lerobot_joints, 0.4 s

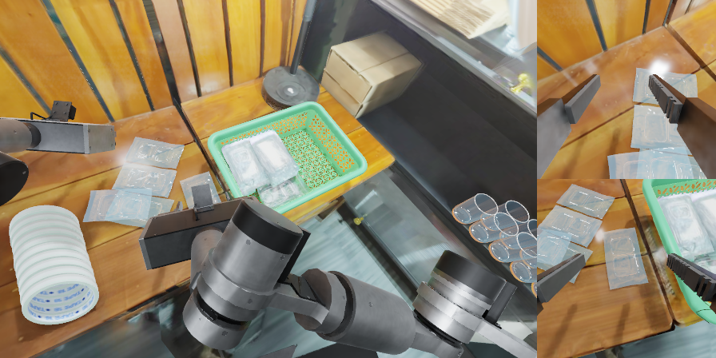R joints 163 -126 -132 -49 0 95 52, 494 82 103, 66 1 -75, 2 -100 0, 85. L joints -138 -78 132 -81 -22 74 -25, 689 273 109, 62 -17 -76, -26 -97 0, 50. Camera 286 68 559, 44 -23 -87, -26 -96 12
{"right_j1.pos": 163.1, "right_j2.pos": -125.6, "right_j3.pos": -132.5, "right_j4.pos": -49.0, "right_j5.pos": 0.0, "right_j6.pos": 94.7, "right_j7.pos": 52.0, "right_grip.pos": 92, "left_j1.pos": -137.8, "left_j2.pos": -78.4, "left_j3.pos": 132.0, "left_j4.pos": -80.9, "left_j5.pos": -22.2, "left_j6.pos": 74.3, "left_j7.pos": -25.5, "left_grip.pos": 54}

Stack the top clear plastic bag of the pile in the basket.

{"right_j1.pos": 158.7, "right_j2.pos": -126.0, "right_j3.pos": -129.6, "right_j4.pos": -47.5, "right_j5.pos": -5.4, "right_j6.pos": 90.9, "right_j7.pos": 50.0, "right_grip.pos": 91, "left_j1.pos": -137.8, "left_j2.pos": -78.4, "left_j3.pos": 132.0, "left_j4.pos": -80.9, "left_j5.pos": -22.2, "left_j6.pos": 74.3, "left_j7.pos": -25.5, "left_grip.pos": 54}
